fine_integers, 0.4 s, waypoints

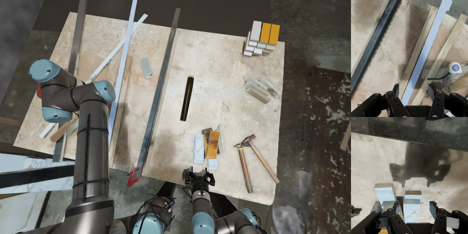R 259 19 73, 56 5 -83, -9 100 -1, 68. L 522 566 231, 3 1 -100, -42 91 0, 66. Camera 330 97 935, 22 10 -97, 14 -99 -7
25896,1897,7348,-1186,25475,283,6823,52171,56650,23129,-6765,30396,76,6601

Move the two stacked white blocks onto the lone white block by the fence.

29173,2219,2506,-1190,25466,283,6871,52454,56538,22994,-6772,30407,88,6555
